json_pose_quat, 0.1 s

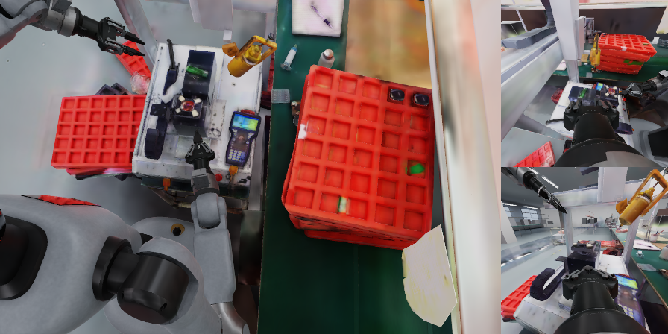R 423 -100 105, 86 40 -31, 42 -91 0, 0. L 573 86 284, 23 -71 -67, -95 -32 1, 37. Camera 68 -357 1116, 27 5 -96, 24 -97 1
{"right": {"position": [0.423, -0.100, 0.105], "rotation": [0.129, -0.789, -0.175, -0.575], "gripper": 0.000}, "left": {"position": [0.573, 0.086, 0.284], "rotation": [0.240, 0.742, -0.534, 0.327], "gripper": 0.037}}

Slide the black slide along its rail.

{"right": {"position": [0.427, -0.099, 0.108], "rotation": [0.131, -0.788, -0.175, -0.575]}, "left": {"rotation": [0.240, 0.742, -0.533, 0.328], "gripper": 0.036}}
